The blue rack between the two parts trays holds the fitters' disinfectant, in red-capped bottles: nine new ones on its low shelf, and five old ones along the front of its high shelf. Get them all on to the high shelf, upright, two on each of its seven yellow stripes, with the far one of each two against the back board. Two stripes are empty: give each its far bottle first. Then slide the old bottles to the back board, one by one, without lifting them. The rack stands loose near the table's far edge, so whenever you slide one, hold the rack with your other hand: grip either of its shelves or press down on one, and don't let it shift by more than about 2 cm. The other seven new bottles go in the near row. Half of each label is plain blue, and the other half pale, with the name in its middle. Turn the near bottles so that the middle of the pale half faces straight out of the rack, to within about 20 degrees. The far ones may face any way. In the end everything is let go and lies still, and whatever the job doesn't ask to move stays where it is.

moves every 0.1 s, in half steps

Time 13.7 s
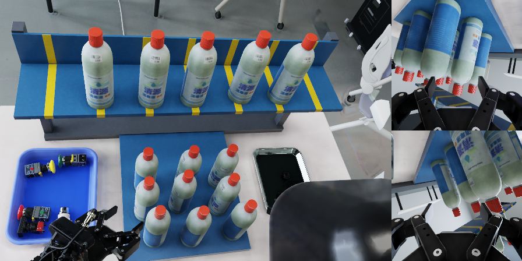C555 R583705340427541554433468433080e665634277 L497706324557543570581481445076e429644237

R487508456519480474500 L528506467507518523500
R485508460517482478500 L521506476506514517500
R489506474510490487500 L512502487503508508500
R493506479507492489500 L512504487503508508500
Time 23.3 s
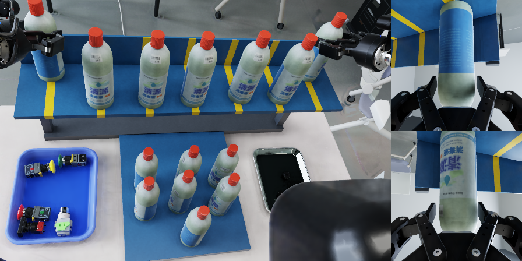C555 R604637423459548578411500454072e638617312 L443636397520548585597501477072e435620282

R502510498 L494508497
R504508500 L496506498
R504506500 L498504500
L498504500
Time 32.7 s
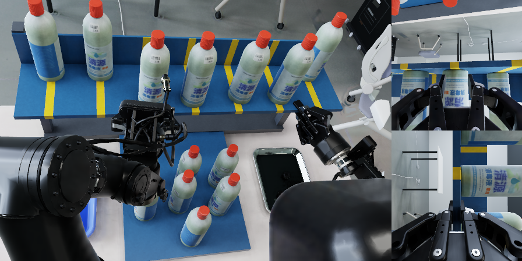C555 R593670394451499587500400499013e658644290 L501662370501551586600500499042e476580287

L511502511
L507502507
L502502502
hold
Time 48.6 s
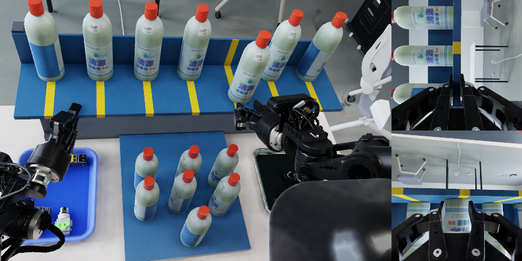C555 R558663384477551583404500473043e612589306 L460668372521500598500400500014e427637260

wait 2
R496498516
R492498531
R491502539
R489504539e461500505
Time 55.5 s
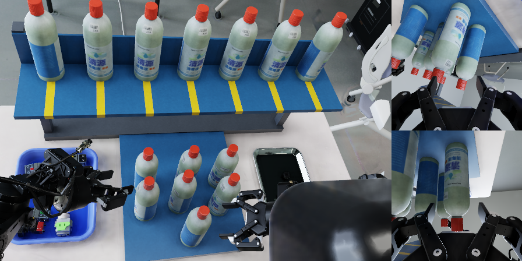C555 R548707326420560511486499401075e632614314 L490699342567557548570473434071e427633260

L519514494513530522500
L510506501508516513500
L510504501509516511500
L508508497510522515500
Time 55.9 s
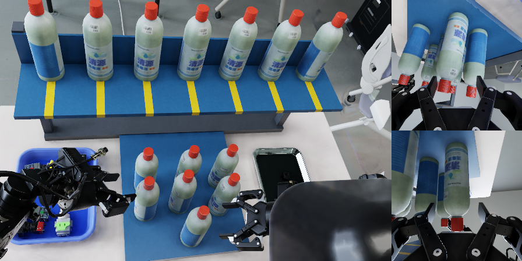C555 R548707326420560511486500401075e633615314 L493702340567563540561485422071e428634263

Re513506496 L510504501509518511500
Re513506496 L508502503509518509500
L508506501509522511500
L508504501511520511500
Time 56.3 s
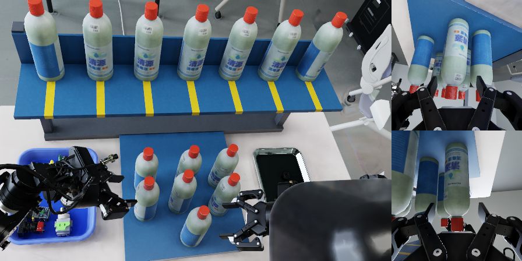C555 R548707326420559511486500401075e634615314 L494703339567566532549493413071e429634267

L508504503511522511500
L506506501511526511500e509488527
L505500507509516507500e506488519
L501496508506504503500
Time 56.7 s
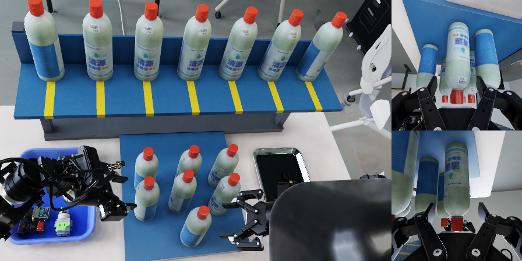C555 R548707326420560511486500401075e634615314 L495705338567569526537499407071e430633271

L501496506
L501496506
L501496506
L501496508
L501498504
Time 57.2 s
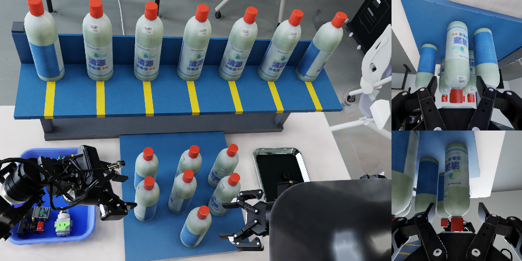C555 R548707326420560511486500401075e634616314 L495704339567569527537500407071e430633271

hold
hold
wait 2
R481512504 L515514506
R463526506 L531530512
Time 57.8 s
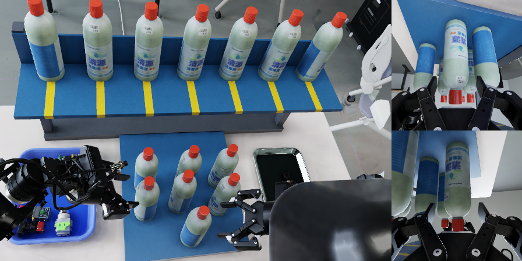C555 R546708327420559511486500401075e632617315 L497706340567568528538501407071e430634272

R449538504 L543544513
R449538502 L542546515
R464528500 L531534510e516512532
R472522499 L523526507e515504526
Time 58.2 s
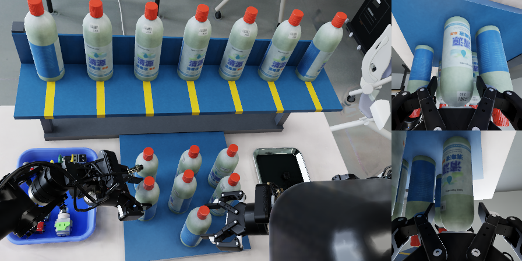C555 R537714327420559511486500401075e624623320 L504714342567569528538500407071e434639278

R473520503 L521522509
R482514500 L515512506
R492506499500498500469 L506506501500500500473
R496502500500500500469 L500504500500500500473
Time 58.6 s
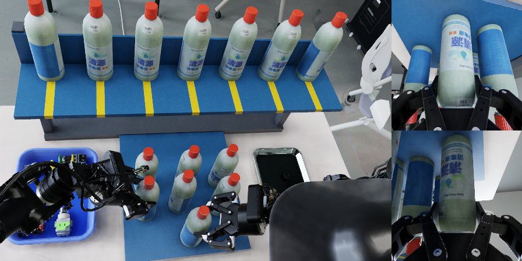C555 R535716328420560511486500401061e622626321 L507715343568568528537501407061e435640280

R498500500500500500480 L500502500498500500482
R498500500500500500487 L498504500498500502486e501490506
R498494500500500500487 L498496500500500502486e500484504
R498486500500500500487 L498488498500500502486
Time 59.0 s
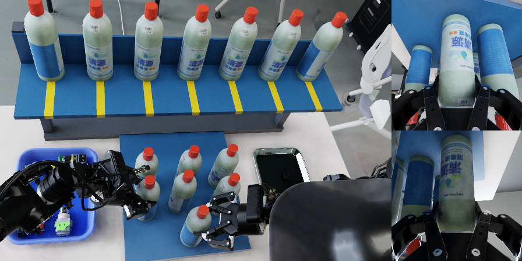C555 R535716328421560511486499401058e622625321 L507715343567569527537501407058e435639281

R498468500 L498470500
R498452502 L502454502
R496464503 L503462504
R496482503 L503482504
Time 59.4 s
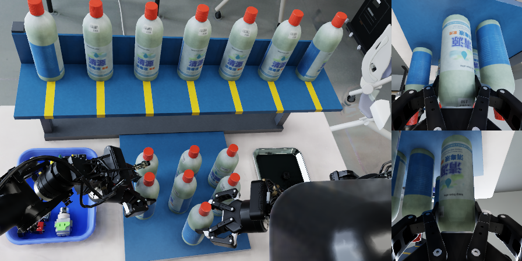C555 R535711327421560510486499401058e623621320 L506711343566570527538501407058e434636280

R496494501 L503492504
R496494501 L503492504
R496494501 L503492504
R496494501 L503492504
R496494501 L502496502
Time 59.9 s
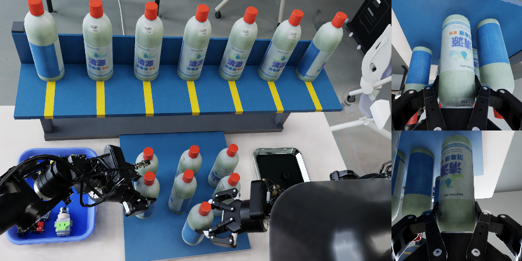C555 R535711328421560511486499401058e623621320 L506710343567569527538501407058e434635280

R498496502 L502496500
hold
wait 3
R520486500500504500490 L494478497500492500490
R542474501500508500490 L488454497500484500490
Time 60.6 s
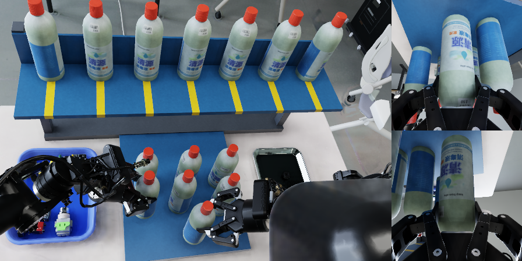C555 R537708327420560512485499401058e626619318 L506707343566569530541500409058e433633278

R560470503500510500490 L484436500502480500490
R566468508502512500490 L482432500502480500490
R567466508500512500490 L482430500502478500490
R546476506500510500490 L488454503502486500490
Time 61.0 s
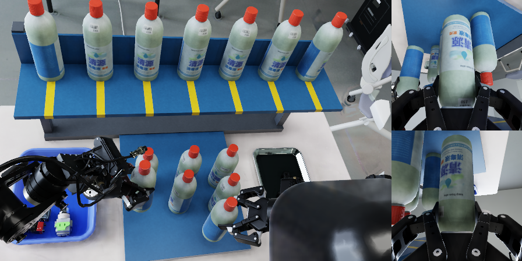C555 R549702328421559517478499402058e637613310 L503694343561569539554500416058e430627270

R545476512500510498490 L487454504502486500490
R557472513500512498490 L483442508500480500490
R566466520500516500490 L480428512502478500490
R547476514500510500490 L487450508502486502490
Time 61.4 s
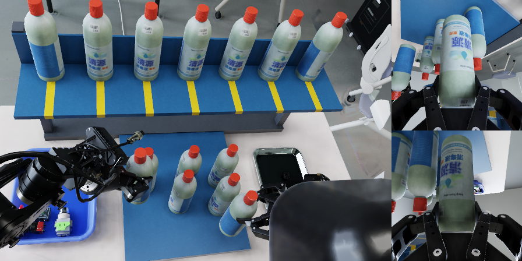C555 R559696331423559523470500404058e646608300 L500683344556569547565499424058e428622265

R555462529500516500490 L482434516502480502490
R573446545500524498490 L475408523502468500490
R570426571504534500490 L470386533506464503490
R555418579504536502490e546512419 L470390533504464502490
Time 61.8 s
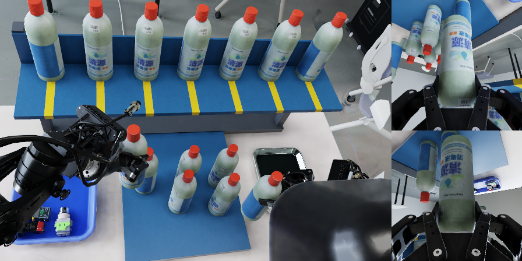C555 R572686341429561536454499411058e655606286 L495666348543570557581499441058e429617262

R540414582502534502490e529512443 L470386535504464502490
R532410585504536502490 L468386532504464502490
R527404580504536500490 L467390538506464503490
R525400572504536499490 L467394542506464503490
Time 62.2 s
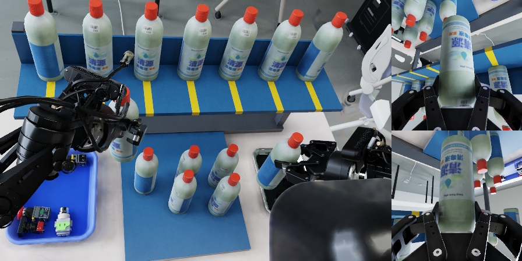C555 R579668357441560554432498427058e658606279 L488645354526570567594499465058e432609265

R528396566504538499490 L463408554504464502490
R531394560504538499490 L462418562504464502490
R528410550504530499490 L460440560505466505490
R525426543504524499490 L467452554507472505490
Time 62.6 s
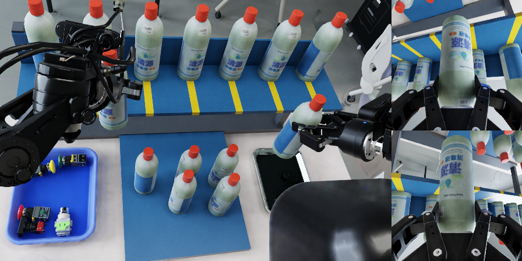C555 R586649368456560567416499446058e656602278 L481632365509569571599500489058e440595269

R525440539500524498490 L472470549502476502490
R517456528500516498490e492494513 L480478534502484502490
R518460532502516498490e492496517 L480486532502484502490
R529462542500522500490 L480494534502478500490
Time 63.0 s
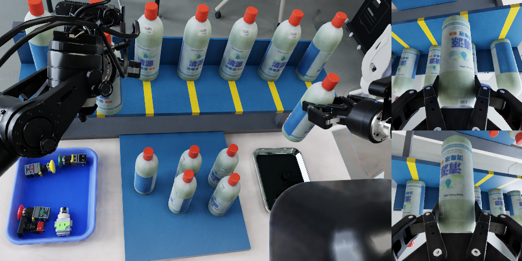C555 R590640374466560573409499458058e653599280 L478630372499569572600499502058e447588272

R534454551500526496490 L475492539502474502490
R520464535500516498490 L482490528501484504490
R519470539502516498490 L485496524501482504490
R530472550500524498490 L483506524502476500490e559468515
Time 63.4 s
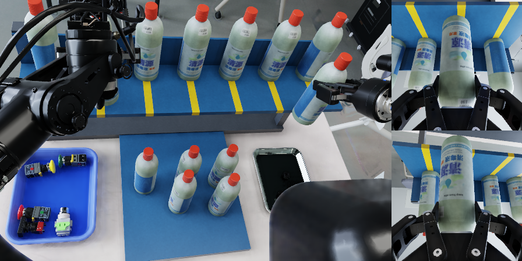C555 R595633383477559577404499472058e648594284 L475630377488570571599499517058e457582276

R536472555500528496490 L481506526501476504490
R535482559500532498490 L481512524501472504490
R537490563500536498490 L483524522502468502490
R527498544499524496490 L486518514501480504490
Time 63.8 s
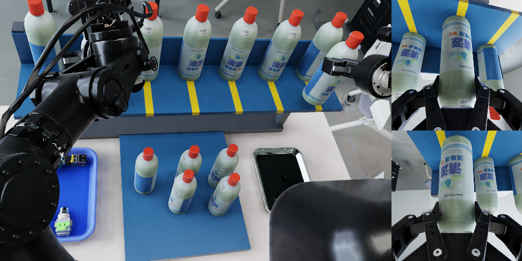C555 R602629394494559580400499494058e639589290 L472635381475570567593499536058e469578280

R523510539499524496490e443472521 L491510509501490504490
R527518544498530498490e430470526 L493510505502492502490e538492505
R524510533501524494490 L493510505500494502490e540490503
R517512524500518496490 L493500505
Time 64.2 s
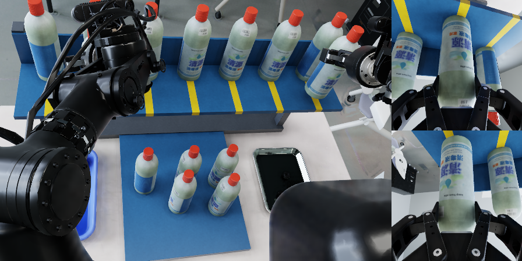C555 R606631401508560580401499511058e628585294 L472637382471570566591499540058e476577281

R517522522500518498490 L494500503
R516522520500518498490e450488516 L496502501
R512520516498514498490e446486510 L496502501e535490496
R509502511501508494490 L496502500e543488495
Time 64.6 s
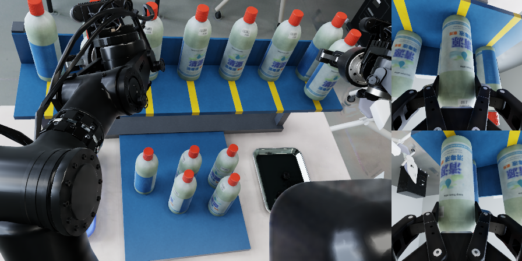C555 R608635404516560578402499521058e621584297 L471637383471569566591499541058e479576281

R505500509502504496490 L496502500500500504515
R507510507500504498490 L496504500500500504515
R511516507500506498490e464492502 L496504500500500502512
R509512505500506498490e456488499 L496504498e531496498
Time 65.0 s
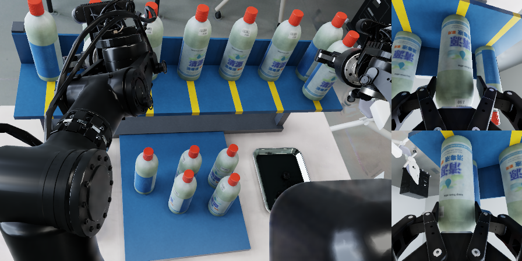C555 R609638405518560578403498524058e617583298 L471638383471569566591499541072e481575281

R507502505501504494490 L498502500e535494496
R503502504 L498498500
R506502503500502498516
R506502501500502498516e470492494
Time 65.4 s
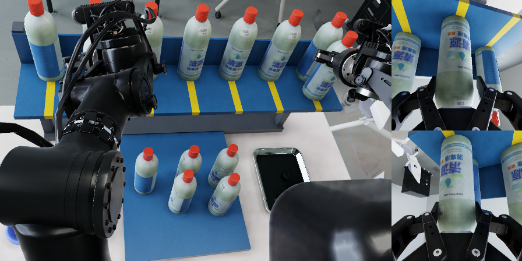C555 R609638405520560578403499525065e614582298 L471638383470569566591500541072e485575281

R506502501500500498513e470490494 Le522498499
R504500499 Le520498498
R504504499
R504506499
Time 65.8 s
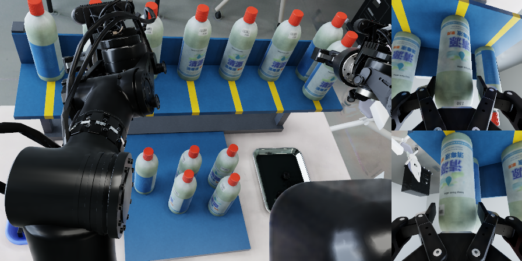C555 R609638406520559578403499525073e611581297 L471638383470569566591500541072e487574280

R504506499
R504504499
hold
hold
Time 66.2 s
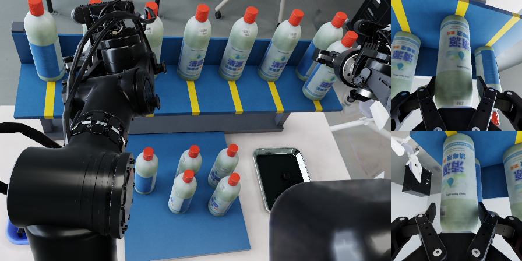C555 R610638405520559578403500525073e610581297 L471638383470569566591500541072e487574280

hold
hold
L508492481
L517486462
L519494456500504500500
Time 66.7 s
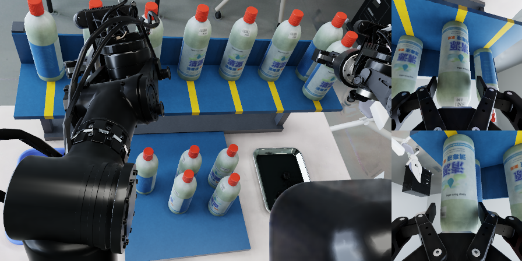C555 R610638405520559578403500525073e610581297 L473637378471569566592500540072e487572276

L519506456500508500500
L519534464498516500500
L517556474496522500500
L513564477496522498500
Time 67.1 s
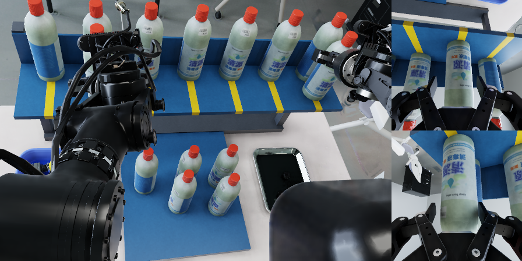C555 R610638405520559578403500525073e610581297 L477644372479569569596501528072e484571272

L517564478496524498500
L523568477496526500500e450512510
L521558478496522500500e448514512
L531554476497524496500
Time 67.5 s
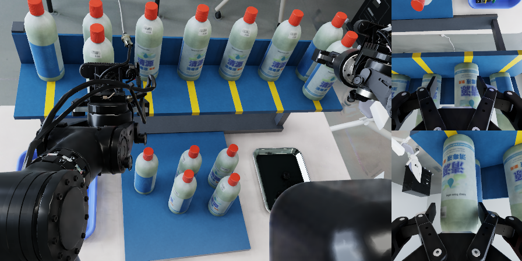C555 R610638405520559578403500525073e610581297 L482656367492571570599501510072e477572273

L541552475500530498500
L533544476498522500500
L531542476498522500500
L541544475500530498500e464520516
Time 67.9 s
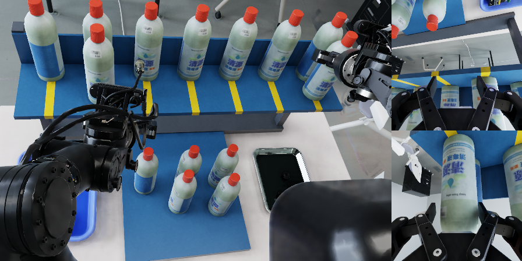C555 R610638405520559578403500525073e610581297 L490664363506570571600502490072e473574276

L529540475498522498500e464518514
L531540478498522498500
L541548477500532500500
L527542479498522500500
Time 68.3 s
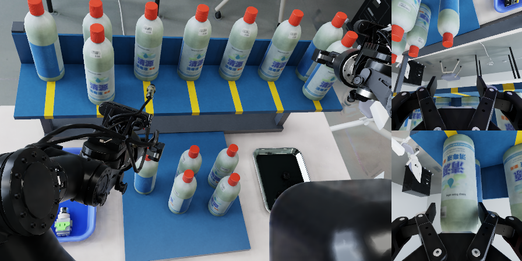C555 R610638405520559578403500525073e610581297 L497673359519571568596501472072e469578280

L525542479498522500500
L537546476500530500500
L525540477498522500500
L527540477498522498500e487526527
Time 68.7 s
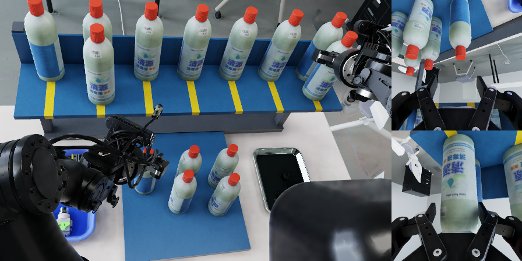C555 R610638405520559578403500525073e610581297 L503680354531571564589501455072e468582285

L537548474500530498500e488534535
L526538481498520498500
L526538481500522500500
L537544478502532500500
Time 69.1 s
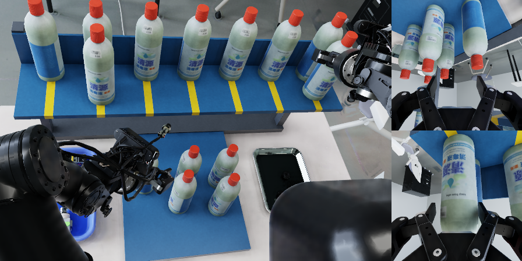C555 R610638405520559578403500525073e610581297 L510688350544570557579501438072e467587291

L523538481498522500500
L520536486500520498500
L526538485502524498500
L522540483498522500500e483538522
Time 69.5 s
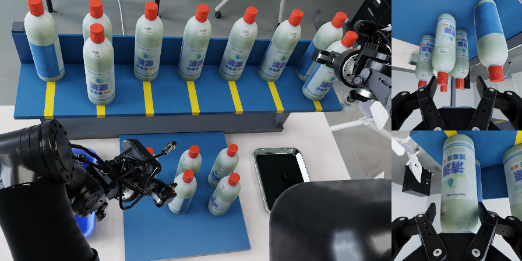C555 R610638405520559578403500525073e610581297 L515696346553570548567501426072e468593297

L518532488500518500500e478534515
L515524496500512498500
L511518495500508498500
L511514495500510498500
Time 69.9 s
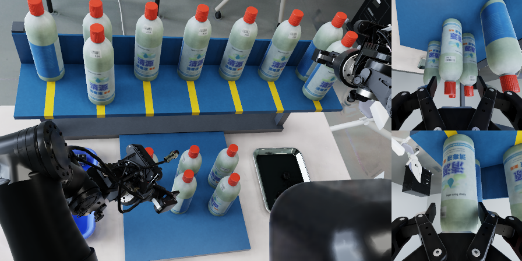C555 R610638405520559578403500525073e610581297 L517701345557569543560500420072e465599299

L511514495500508498500e483520504
L508512497500508500500e480520502
L506510499500506498500
L506510501502506498500
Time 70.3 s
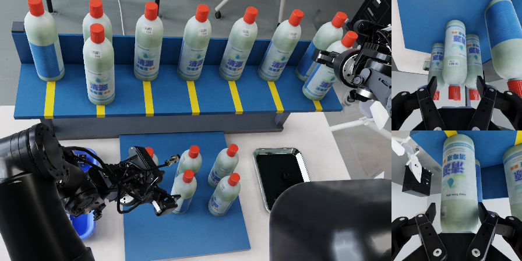C555 R610638405520559578403500525073e610581297 L519703344560569540555500417072e463602300

L508512497502506498500
L506508497
L502502500e492506499
L502500502
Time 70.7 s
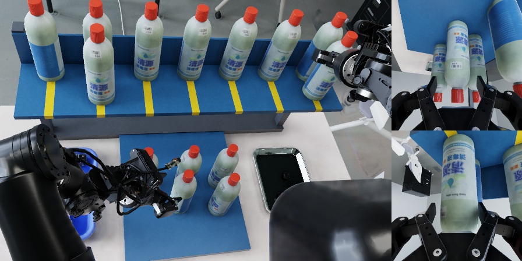C555 R610638405520559578403500525073e610581297 L520704343561569539553500415072e463604301

hold
hold
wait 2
L515514510
L528530518
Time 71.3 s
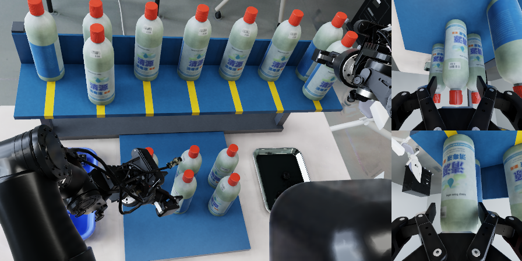C555 R610638405520559578403500525073e610581297 L522706345561568540553501415072e464606302

L540544521
L540544519
L531532514
L521526509e503530510
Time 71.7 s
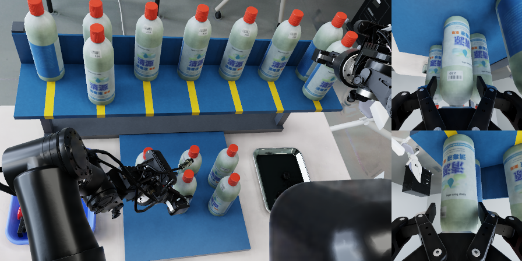C555 R610638405520559578403500525073e610581297 L528713349561568539553501415072e469613307

L519524510e501530508
L513516506
L506506501498502500472
L502502500498500502472
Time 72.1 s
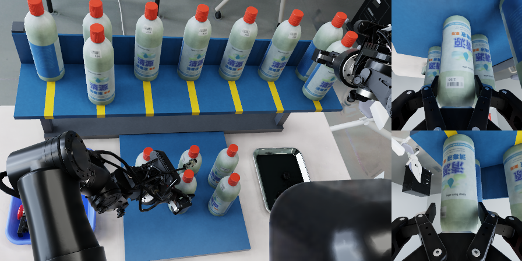C555 R610638405520559578403500525073e610581297 L530716350562569539553500415061e469616308

L502502500500500500482
L500502500500500500486
L500494500500500500486
L500486500500500500486
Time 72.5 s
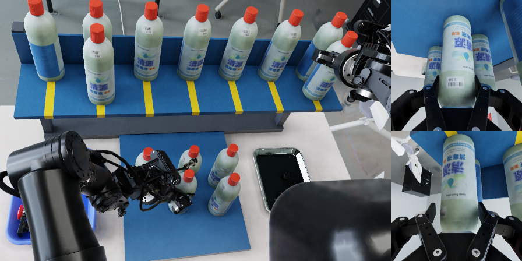C555 R610638405520559578403500525073e610581297 L530715350561569538553500415058e469616308

L500468500
L501454504
L503466504
L505484505
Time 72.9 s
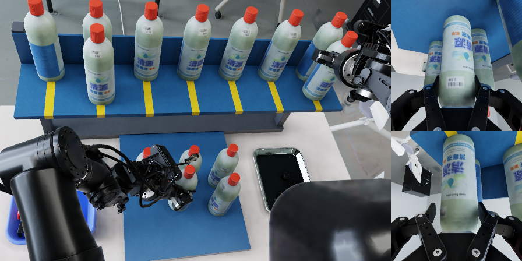C555 R610638405520559578403500525073e610581297 L530710350561569538553500415058e468611306

L504494502
L504494502
L504494502
L504494502
L504496502
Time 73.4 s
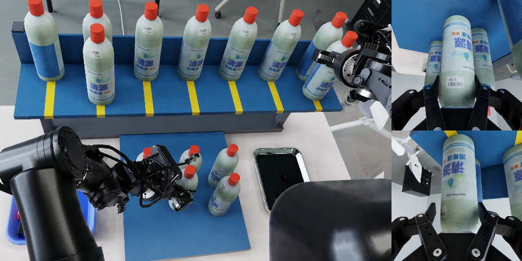C555 R610638405520559578403500525073e610581297 L530710350561569538553500415058e468611306

L502496502
hold
hold
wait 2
L490480497500494500490
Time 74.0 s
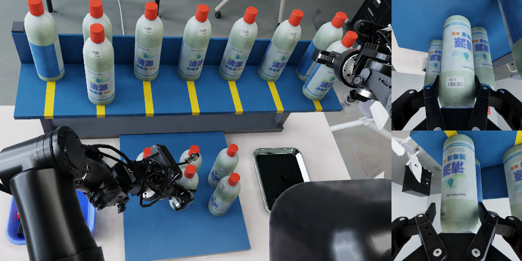C555 R610638405520559578403500525073e610581297 L530709350561569539554500416058e467610305

L481460494500490500490
L465430490500482502490
L453410486500476502490
L449398488502476500490
